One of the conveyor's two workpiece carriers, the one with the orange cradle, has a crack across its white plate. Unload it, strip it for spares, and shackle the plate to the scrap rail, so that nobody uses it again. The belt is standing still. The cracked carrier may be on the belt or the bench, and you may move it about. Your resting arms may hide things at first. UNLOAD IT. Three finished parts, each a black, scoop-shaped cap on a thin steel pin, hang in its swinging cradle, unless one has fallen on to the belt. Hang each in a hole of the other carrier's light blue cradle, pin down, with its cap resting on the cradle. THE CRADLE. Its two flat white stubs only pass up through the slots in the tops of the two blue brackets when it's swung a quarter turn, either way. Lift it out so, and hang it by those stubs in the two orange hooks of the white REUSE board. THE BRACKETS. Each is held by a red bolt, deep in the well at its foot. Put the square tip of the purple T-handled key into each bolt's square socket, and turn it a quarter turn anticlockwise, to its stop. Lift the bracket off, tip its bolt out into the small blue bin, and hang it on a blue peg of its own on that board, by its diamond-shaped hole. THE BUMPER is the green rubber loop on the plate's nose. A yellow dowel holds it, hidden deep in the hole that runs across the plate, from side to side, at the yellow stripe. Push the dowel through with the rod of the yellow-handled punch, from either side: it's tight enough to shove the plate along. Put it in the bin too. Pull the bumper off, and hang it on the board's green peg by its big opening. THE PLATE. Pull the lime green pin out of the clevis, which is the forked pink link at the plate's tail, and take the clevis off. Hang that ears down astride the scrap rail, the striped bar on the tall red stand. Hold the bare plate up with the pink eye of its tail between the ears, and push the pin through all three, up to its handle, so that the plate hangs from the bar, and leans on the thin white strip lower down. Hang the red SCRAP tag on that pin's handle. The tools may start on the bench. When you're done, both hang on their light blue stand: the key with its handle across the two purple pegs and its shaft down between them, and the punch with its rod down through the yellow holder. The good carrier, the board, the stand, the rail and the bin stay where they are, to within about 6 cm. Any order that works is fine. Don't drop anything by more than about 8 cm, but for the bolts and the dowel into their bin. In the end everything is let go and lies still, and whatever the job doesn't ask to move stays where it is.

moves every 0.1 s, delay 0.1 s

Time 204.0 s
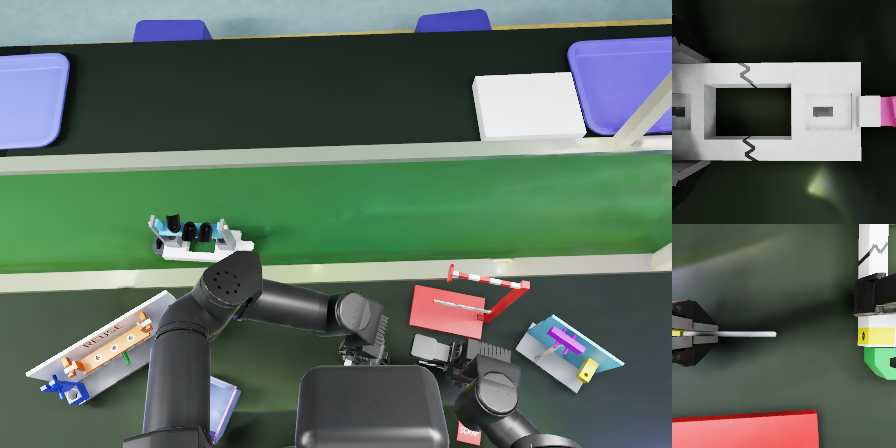C568 R562811288490599503527500596005e604737217 L513814294499600492404501528080e447707300

R501503500 L495505498
L495505497
R500501500500500501527 L495505498
R500501500500500501527 L495505498
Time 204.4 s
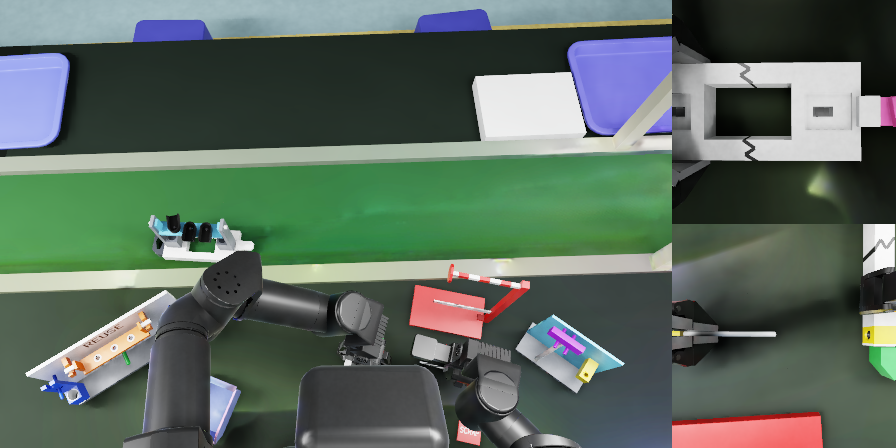C568 R562812288490599503527500596007e604737217 L513814294499600492404501528080e447707300

R501501500500501500520 L495505497
R500501500500500500505 L495505498
L495505498
L495505497
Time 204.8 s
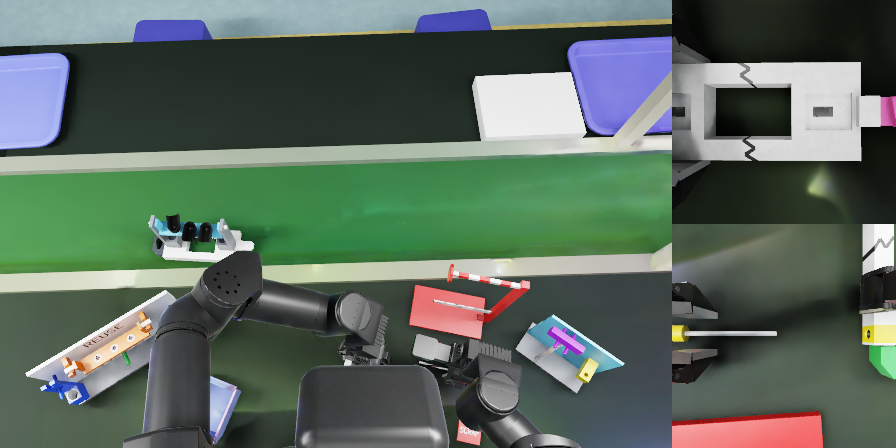C568 R563812288490599503527500596030e604736216 L513814294499600492404501528080e447707300

L495505498
R504499498502500506500 L495505498
R507499497504500513500 L495505497
R515498496505501515500 L495505498
R517498495505501516500 L495505498
R516499495503501512500 L495505497
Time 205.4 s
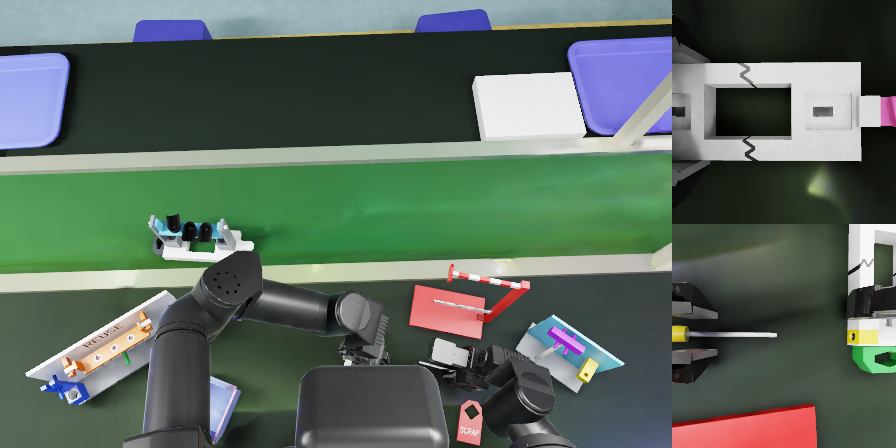C568 R563811288469595509526500596030e607732209 L513814294499600492404501528080e447707300

R514501496502501508500 L495505498
R509500497502501508500 L495505498
R510500497502501507500 L495505497
R509500498503500507500 L495505498
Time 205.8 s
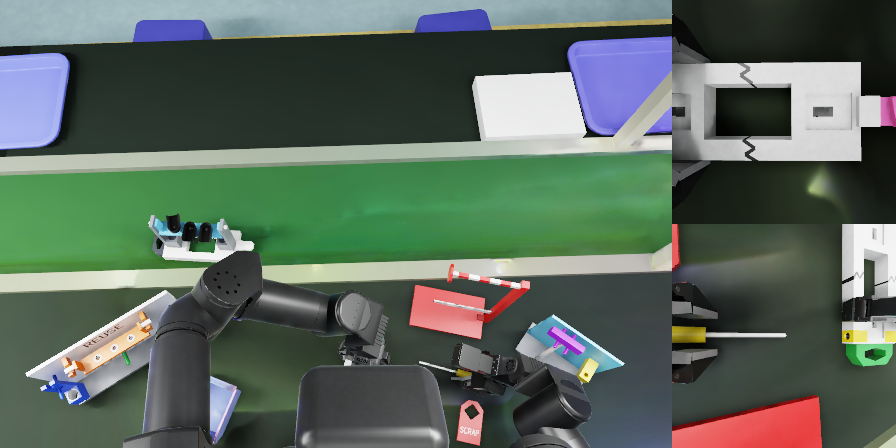C568 R567811287455589513527500596030e609728203 L513814294499600492404501528080e447707300

R508501498503500508500 L495505498
R509501497502501508500 L495505497
R509501497502501508500 L495505498
R508501498502500508500 L495505498
